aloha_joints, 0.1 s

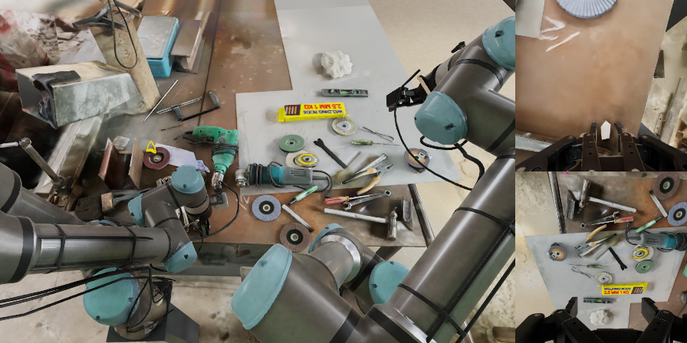R joints 45 -127 110 -94 -70 -41, 371 -389 434, 48 0 -88, 1 100 1, 87. L joints 31 -97 151 -144 -90 -161, 256 159 13, 0 0 -100, -98 -20 0, 28. Camera -160 -17 969, 55 0 -83, -2 -100 -1
[0.535, -1.695, 2.641, -2.519, -1.573, -2.807, 0.32, 0.784, -2.213, 1.912, -1.637, -1.230, -0.711, 0.99]

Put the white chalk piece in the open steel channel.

[0.533, -1.701, 2.637, -2.509, -1.573, -2.809, 0.00, 0.784, -2.213, 1.912, -1.637, -1.230, -0.711, 0.99]
